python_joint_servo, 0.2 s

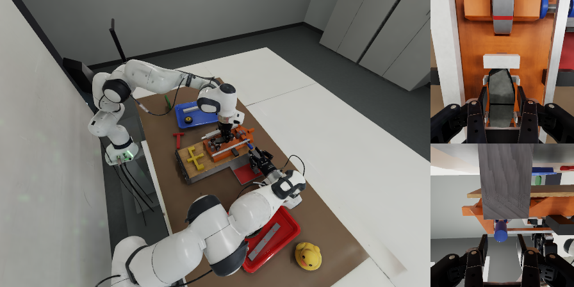R joints -9 49 16 -83 82 97 49, 687 -98 137, -4 100 3, -100 -4 1, 42. L joints -40 23 2 -85 0 111 -38, 572 31 162, 1 0 -100, 5 -100 0, 44. Camera 245 -528 951, 26 55 -79, 90 -43 0
right.servo_j([-0.155, 0.857, 0.283, -1.446, 1.438, 1.693, 0.856])
right.gripper.move(0.042)
left.servo_j([-0.707, 0.402, 0.037, -1.491, 0.008, 1.943, -0.662])
left.gripper.move(0.044)

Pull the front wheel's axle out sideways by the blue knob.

right.servo_j([-0.116, 0.864, 0.295, -1.434, 1.445, 1.749, 0.860])
left.servo_j([-0.706, 0.405, 0.037, -1.480, 0.007, 1.926, -0.661])
left.gripper.move(0.056)
